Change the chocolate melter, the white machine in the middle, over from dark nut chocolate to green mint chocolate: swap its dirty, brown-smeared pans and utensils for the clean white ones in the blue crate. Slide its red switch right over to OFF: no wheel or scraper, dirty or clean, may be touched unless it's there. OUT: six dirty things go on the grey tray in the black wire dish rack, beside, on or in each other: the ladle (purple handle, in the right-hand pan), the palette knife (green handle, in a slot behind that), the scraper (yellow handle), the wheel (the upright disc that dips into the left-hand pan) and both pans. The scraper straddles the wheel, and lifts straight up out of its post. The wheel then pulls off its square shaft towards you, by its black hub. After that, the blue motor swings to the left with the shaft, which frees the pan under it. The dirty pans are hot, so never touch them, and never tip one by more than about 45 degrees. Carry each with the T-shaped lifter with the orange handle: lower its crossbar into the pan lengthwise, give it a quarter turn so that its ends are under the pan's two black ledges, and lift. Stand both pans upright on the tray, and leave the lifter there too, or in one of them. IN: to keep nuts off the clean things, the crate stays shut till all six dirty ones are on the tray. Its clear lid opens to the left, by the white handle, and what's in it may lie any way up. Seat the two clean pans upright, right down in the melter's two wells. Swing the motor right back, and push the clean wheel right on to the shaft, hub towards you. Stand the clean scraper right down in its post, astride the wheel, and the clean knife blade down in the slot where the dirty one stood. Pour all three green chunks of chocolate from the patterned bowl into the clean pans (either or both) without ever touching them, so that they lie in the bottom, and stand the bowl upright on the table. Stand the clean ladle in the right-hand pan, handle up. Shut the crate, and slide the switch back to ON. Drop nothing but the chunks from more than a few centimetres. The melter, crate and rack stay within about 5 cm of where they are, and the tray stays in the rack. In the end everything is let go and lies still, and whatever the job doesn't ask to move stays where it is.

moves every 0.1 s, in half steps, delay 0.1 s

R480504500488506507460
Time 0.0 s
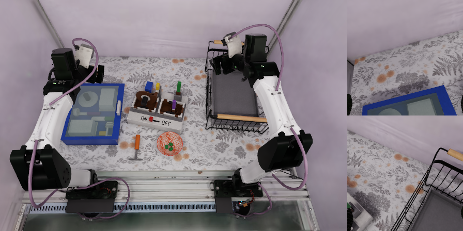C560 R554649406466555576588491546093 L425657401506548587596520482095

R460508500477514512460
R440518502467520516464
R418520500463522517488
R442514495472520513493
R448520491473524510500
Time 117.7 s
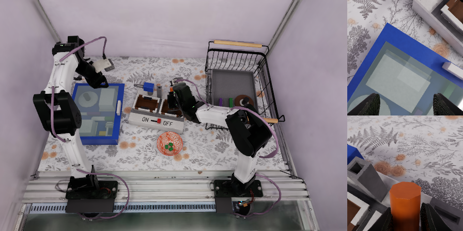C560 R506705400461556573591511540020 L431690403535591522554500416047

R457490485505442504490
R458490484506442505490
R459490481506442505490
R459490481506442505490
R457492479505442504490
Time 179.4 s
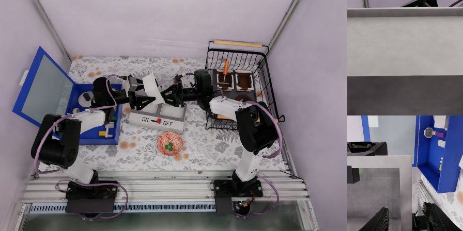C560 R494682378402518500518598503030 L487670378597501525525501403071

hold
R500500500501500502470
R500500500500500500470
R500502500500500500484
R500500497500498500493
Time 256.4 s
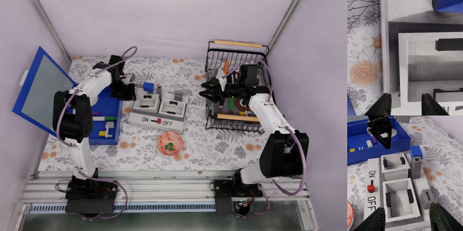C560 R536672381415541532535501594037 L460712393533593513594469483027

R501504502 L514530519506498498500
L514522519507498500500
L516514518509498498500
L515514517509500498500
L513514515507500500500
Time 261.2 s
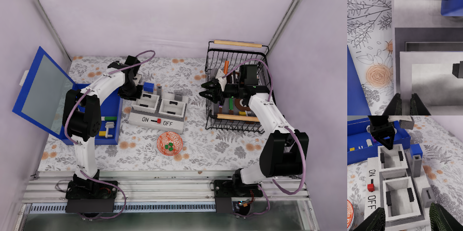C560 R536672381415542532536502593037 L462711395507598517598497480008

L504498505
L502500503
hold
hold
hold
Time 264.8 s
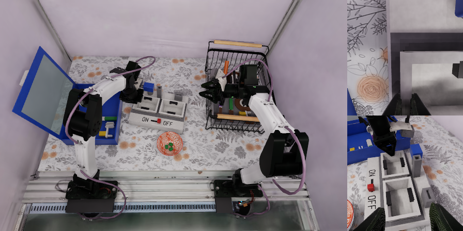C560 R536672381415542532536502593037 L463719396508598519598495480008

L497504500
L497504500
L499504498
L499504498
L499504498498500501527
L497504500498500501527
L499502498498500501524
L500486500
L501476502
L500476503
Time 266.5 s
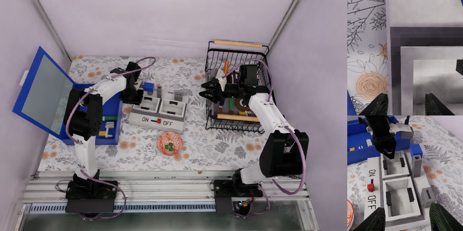C560 R536672381415542532536502593037 L462717394508598517598496481033

L475422489500508503500
L471440471497510510500
L472460456493510518500
L497476442495496526500
L524484435498484534500
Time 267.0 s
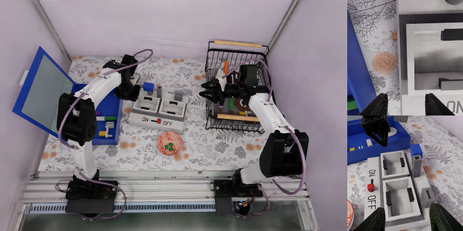C560 R536672381415542532536502593037 L459704390503598518598501478033

L529496449499482528500
L542506449502480526500
L539510459508474524500
L546510458513472525500
L538512467510478520500
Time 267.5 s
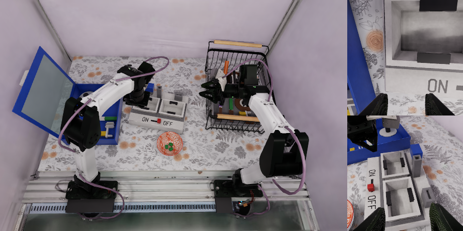C560 R536672381415542532536502593037 L470702380488597521598515485033

L544514465513480518500
L541516468516476518500
L550518466521476519500
L541522472516480518500
L547526470517484517500
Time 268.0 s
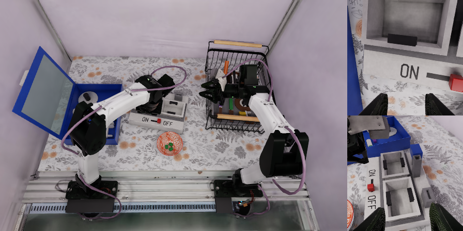C560 R536672381415542532536502593037 L483700370481593530597523493033

L544530472521482515500
L554528468526482515500
L544524475519486513500
L547526470521488512500
L546526471524486509500
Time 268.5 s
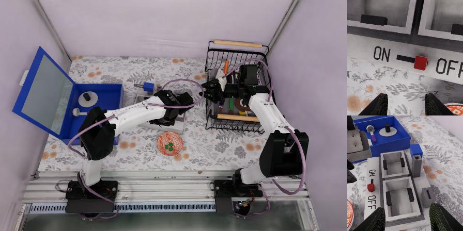C560 R536672381415542532536502593037 L494701362477589540597525499033

L552524467530488510500
L543524474524490509500
L546526468524494509500
L542524466525494507500
L550524460528494507500
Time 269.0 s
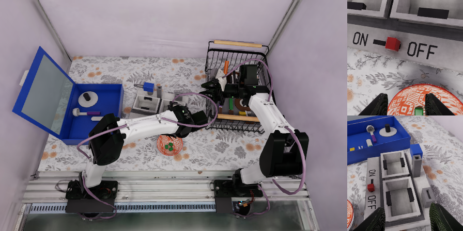C560 R536672381415542532536502593037 L504702353477582552597524506033

L539526469523496508500
L542528462522500509500
L537532463523502511500
L540530460523504511500
L535530467521504512500
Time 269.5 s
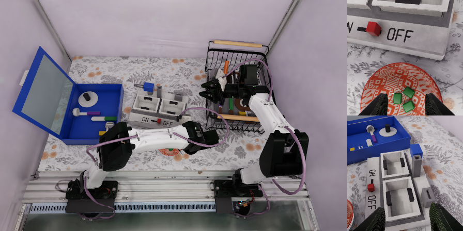C560 R536672381415542532536502593037 L513703344479577560597522505033

L531534468518506514500
L521532477515506517500
L515534484513506518500
L512532489511506519500
L508530491510504517500
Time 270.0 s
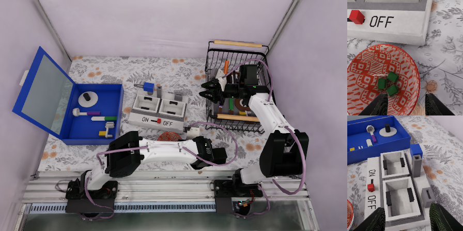C560 R536672381415542532536502593037 L519706337481574565597524501033

L508530491510506517500
L507528492509506516500
L505530494507504517500
L505530494507504517500
L506530495509504516500
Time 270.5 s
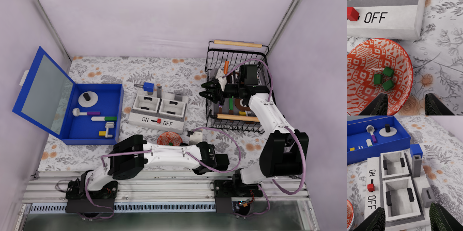C560 R536672381415542532536502593037 L522707334482573566597526498033

L502528499509504516500
L497524502509502516500
L498522507508500514500
L496524508508500514500
L496524508508500514500
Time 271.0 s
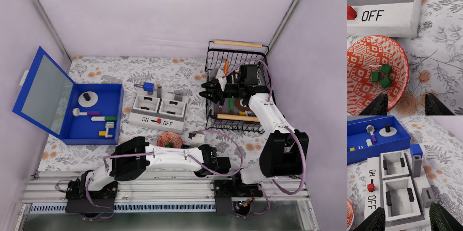C560 R536672381415542532536502593037 L522708333482572567596527498033

L495524506507500512500
L495514504504500509500
hold
L501494502
L502494499
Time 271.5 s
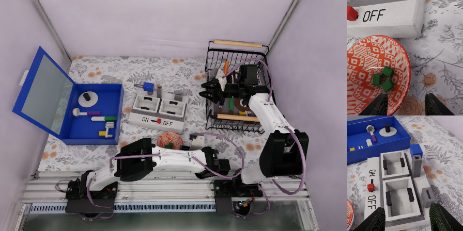C560 R536672381415542532536502593037 L521711334477568569594533498033

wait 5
L499518516498500497500
L497532530
L495536531499500496500
L489540533
L490536534
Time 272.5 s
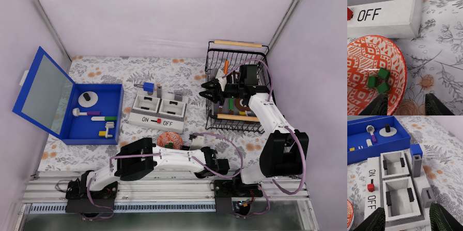C560 R536672381415542532536502593037 L521715336478569569595532498033

L492532530
L496522525
L494518522
L493514520500502500500
L488516521
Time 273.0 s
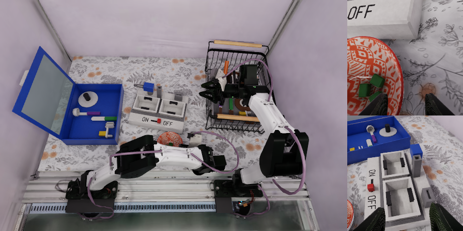C560 R536672381415542532536502593037 L521719339478569569595532498033

L488516521
L487518522501500502500
L488516521
L490512517
L491510514
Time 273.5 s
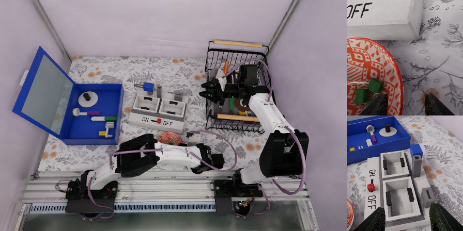C560 R536672381415542532536502593037 L520721341478569569595531498033

L489508513
L488508511
L488508511
L488508511
L490504510
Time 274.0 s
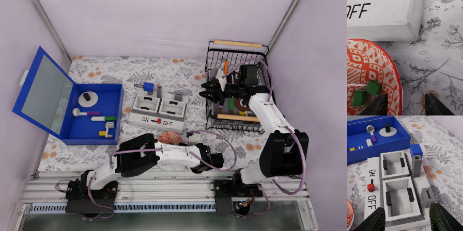C560 R536672381415542532536502593037 L519722341478569569595532498033

L496500508
L501496502
L502494499
L502494499
L500494497
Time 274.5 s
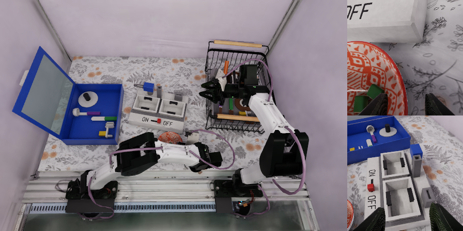C560 R536672381415542532536502593037 L519723343477568569594533498033

L502494499
L502494499
L502494499
L502494499
L502494499
L502494499500500500467
L500496497500500500467
L500498497498500501480
L503502498498500501495
L502502499498500501495
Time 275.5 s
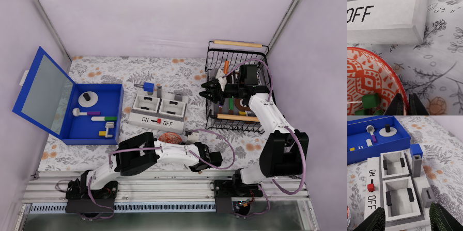C560 R536672381415542532536502593037 L519722343478568570594533498007

L500502497498500501495
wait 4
L500468500
L498436501
L496402518498502494495
L490378534498504487495
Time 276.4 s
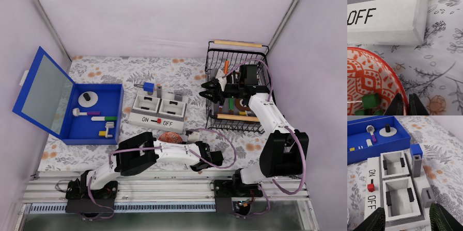C560 R536672381415542532536502593037 L519718342477569569594533498007

L478372561495506474495
L468374588494504465495
L463404594491506464495
L465438588491506467495
L479468573491510472495
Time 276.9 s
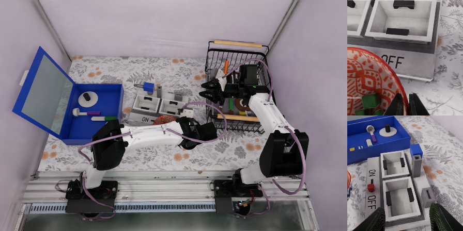C560 R536672381415542532536502593037 L511695357490575565599514499007

L488480568490512470495
L490478572490512465495
L490468574492510462495
L489462580496508458495
L489462580497510455495
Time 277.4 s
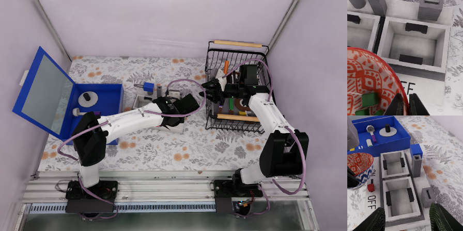C560 R536672381415542532536502593037 L503692370502581558600499499007

L494468576498510457495
L495470581498510457495
L498472581501510457495
L503472575505510459495
L510468567507510462495
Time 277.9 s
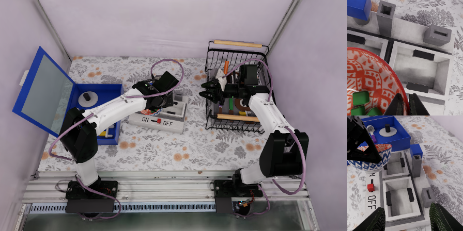C560 R536672381415542532536502593037 L495690383515584552598481502007

L514474557509510468495
L518478549511508472495
L519482546512508476495
L518484544513506478495
L515490541513506481495
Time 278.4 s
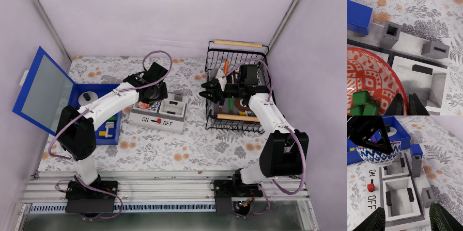C560 R536672381415542532536502593037 L493689389523583551596472502007

L514494539513504483495
L514498539511504485495
L511498539511504485495
L513500538511504485495
L515500534511504487495
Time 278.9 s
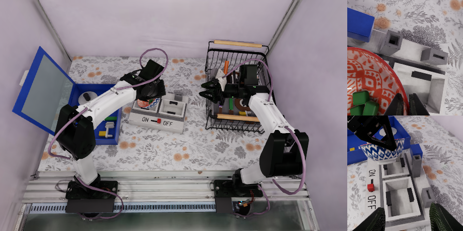C560 R536672381415542532536502593037 L492688392526582552595468503007

L519502529512506489495
L522502526510506490495
L522500526510506490495
L522500526510506490495
L519500526510504490495
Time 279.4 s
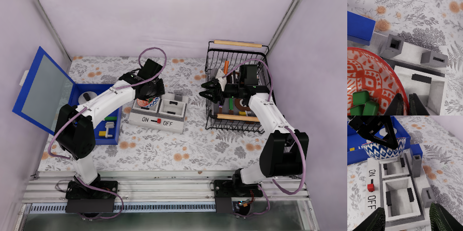C560 R536672381415542532536502593037 L492688393527581552594467502007

L517500523508502491495
L514498519510502493495
L512490516508500494495
L508488511506500495495
L505488506
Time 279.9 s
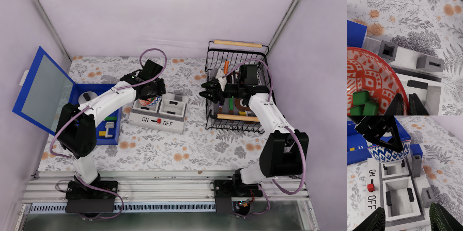C560 R536672381415542532536502593037 L494690395530578554593464500007

L502492503
L500496500
L500496500
hold
L500496500
L500496500
L500496500
L500496500
hold
L500496500
hold
L502494499494504485495
L504492495489510471495
L499490498488510459495
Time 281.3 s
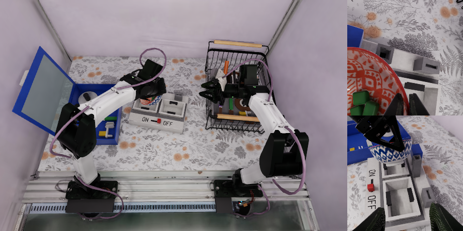C560 R536672381415542532536502593037 L494689395534578553592461499007

L494488502491508454495
L495490496492506452495
L497484490495508449495
L499468488498508447495
L500456490501506444495
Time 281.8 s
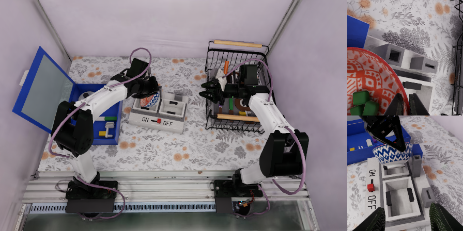C560 R536672381415542532536502593037 L489694397551573546581441505007

L498452494503506443495
L498454494502506442495
L494460492500508443495
L490464490500508446495
L489464488500508450495
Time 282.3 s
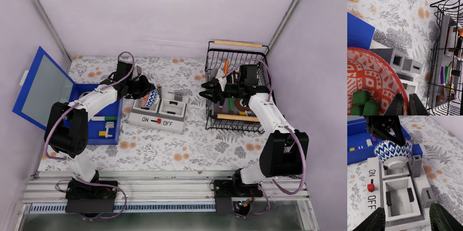C560 R536672381415542532536502593037 L485693399567559545561422510007

L489462485501508454495
L492460486502508456495
L492460486502508459495
L491462487503508460495
L489462488503508460495
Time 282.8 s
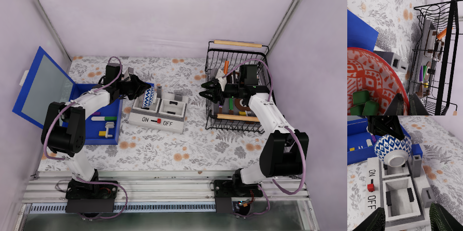C560 R536672381415542532536502593037 L480691400578543545541410514007

L487462489504510462495
L486466488504510462495
L488472487502510462495
L488482484500510463495
L488490484497512462495
